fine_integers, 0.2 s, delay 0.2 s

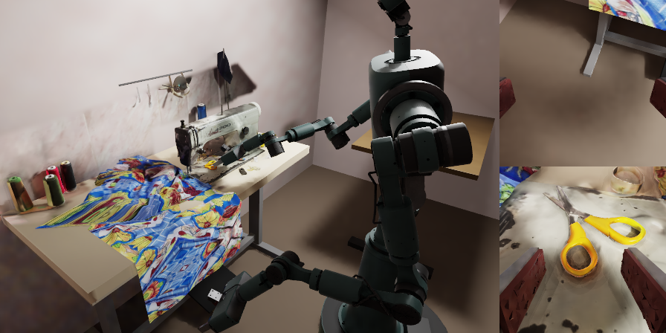R 773 -219 36, 82 -4 -57, -7 -100 -4, 46. L 553 418 -120, 66 1 -75, 0 -100 -2, 86. Base. Camera 255 1011 690, 26 -85 -45, -96 -29 0
77257,-21904,3616,27830,-1314,14505,4623,55344,41783,-12027,-29223,80,-11119,8599,0,0,0

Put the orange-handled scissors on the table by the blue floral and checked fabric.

78033,-21445,3644,27658,599,15416,4634,55323,41793,-12028,-29235,52,-11124,8599,0,0,-1
